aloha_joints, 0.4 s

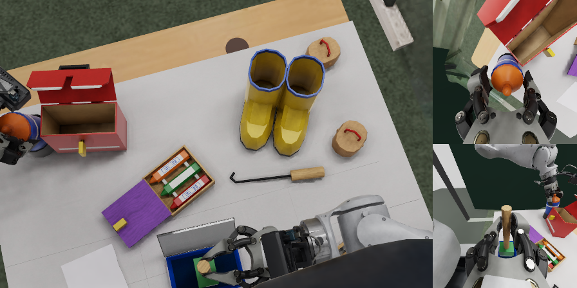R joints -87 -51 52 -111 -72 -43 -13, 235 41 235, 7 100 4, 100 -7 0, 18. L joints 33 -42 -32 -70 44 -34 -38, 556 295 140, 42 -33 -85, -80 -58 -17, 70. Camera 193 38 1048, 26 -7 -96, -28 -96 0
[0.576, -0.742, -0.550, -1.228, 0.763, -0.591, -0.668, 0.58, -1.519, -0.886, 0.907, -1.936, -1.259, -0.746, -0.224, 0.15]

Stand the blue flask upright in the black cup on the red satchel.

[0.506, -0.833, -0.530, -1.088, 0.719, -0.672, -0.767, 0.25, -1.519, -0.886, 0.907, -1.936, -1.259, -0.746, -0.224, 0.00]
